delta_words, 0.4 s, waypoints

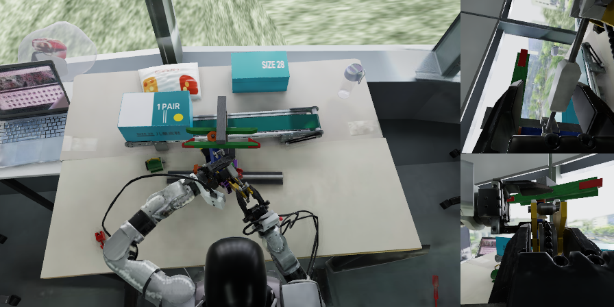R 20 839 308, -49 -42 76, 84 2 55, 28. L -7 805 366, 83 0 55, 8 99 -13, 46. Camera 1063, -1 90 45, 100 2 0

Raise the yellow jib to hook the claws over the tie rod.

R right 1 down 3 near 1 tipaway 0 close 7 L tipaway 0 open 1
